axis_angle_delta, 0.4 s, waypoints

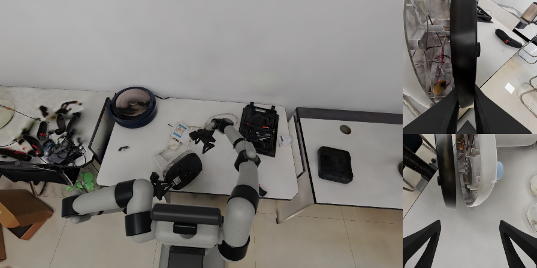R 473 -11 165, -43 35 -83, 80 58 -17, 76. L 268 138 103, 55 -76 -34, -67 -65 36, 17. Camera -121 -34 1284, 52 2 -85, 7 -100 2

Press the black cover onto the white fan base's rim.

right position: -0.7 1.2 -1.3; rotation: 0.18 -0.33 0.92 0.6; gripper: 8.3
left position: 0.6 0.6 0.1; rotation: -0.20 0.33 0.92 1.3; gripper: 0.0
